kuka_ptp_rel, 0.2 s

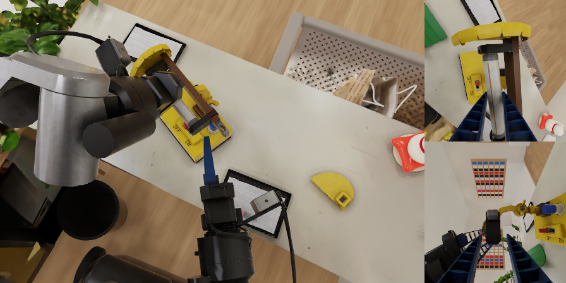R joints 12 -46 26 -141 42 18 66, 374 -92 196, 88 47 1, 2 -2 -100, 38. L joints -88 38 -53 -112 58 100 -52, 435 2 207, 54 -5 -84, 69 -55 48, 22. Camera 228 -157 758, 27 10 -96, 35 -94 0

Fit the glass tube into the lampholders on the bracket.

R: GRIP(39.2)
L: PTP_REL {A1 -0.21, A2 0.15, A3 -0.22, A4 0.00, A5 0.18, A6 -0.17, A7 -0.11}
L: GRIP(33.5)
